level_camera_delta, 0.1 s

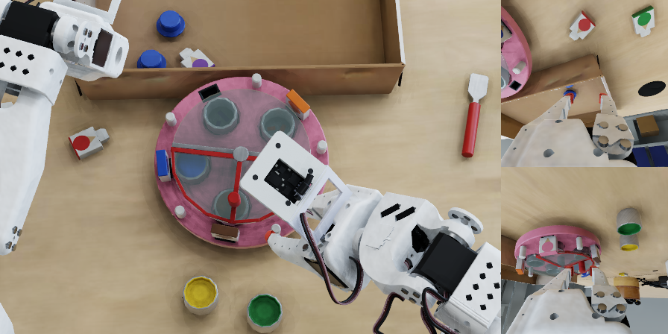R 30 627 236, -57 70 44, -56 6 -83, 19. L -126 618 387, 11 90 42, -95 -3 32, 30. Camera 700, 1 91 42, 100 -1 0

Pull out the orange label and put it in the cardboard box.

R508483560497518486499 L449491454495537524501
